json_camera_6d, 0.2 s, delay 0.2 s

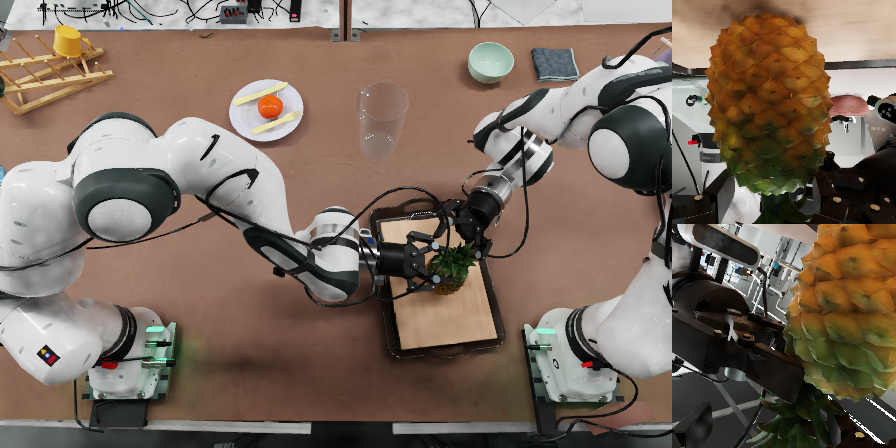R 246 64 865, -61 67 -43, 67 73 17, 89. L 257 94 902, 99 11 12, 6 -93 36, 64. Camera 1026, -2 -36 -93
{"right": {"position": [0.246, 0.064, 0.865], "rotation": [-0.426, 0.177, 0.887, 0.666, 0.725, 0.175], "gripper": 0.089}, "left": {"position": [0.257, 0.094, 0.902], "rotation": [-0.155, 0.343, 0.926, 0.059, -0.933, 0.355], "gripper": 0.064}}

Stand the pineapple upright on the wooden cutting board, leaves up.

{"right": {"position": [0.256, 0.061, 0.874], "rotation": [-0.394, 0.231, 0.890, 0.683, 0.721, 0.115], "gripper": 0.089}, "left": {"position": [0.257, 0.095, 0.907], "rotation": [-0.158, 0.346, 0.925, 0.058, -0.932, 0.358], "gripper": 0.025}}
